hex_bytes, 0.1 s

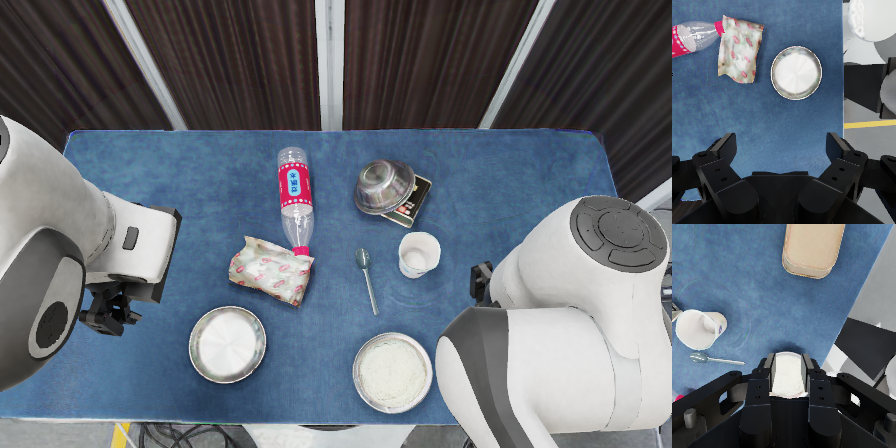R 209 654 118, 0 100 -3, 37 -3 -93, 26. L -243 576 158, -2 100 3, -13 2 -99, 85. Camera 886, 0 93 38, 100 0 0

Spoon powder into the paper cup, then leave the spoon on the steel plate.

7C679B87B80480B70AB3F800800800800800800003
